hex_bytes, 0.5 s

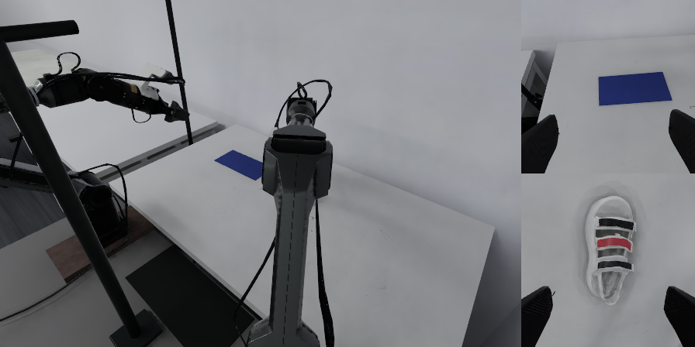R 110 465 660, 8 97 24, 24 -25 94, 88. L -244 315 757, 53 55 65, 76 4 -65, 88. Camera 569, 0 57 82, 100 0 0

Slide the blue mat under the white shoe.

84C8317E07DE80D87C011800800800800800800000
